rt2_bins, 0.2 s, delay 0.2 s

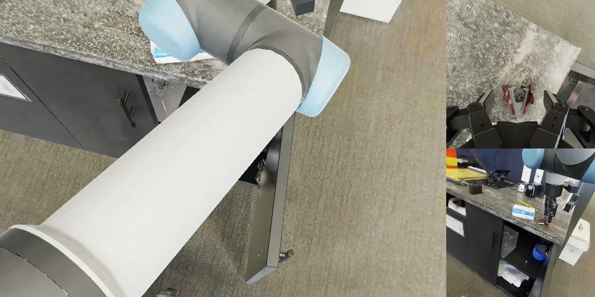R 780 -178 424, 6 -12 -99, -89 -45 0, 66. Camera 379 -224 1075, 31 8 -95, 25 -97 0

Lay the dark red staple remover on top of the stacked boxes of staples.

0 128 128 127 128 127 128 79
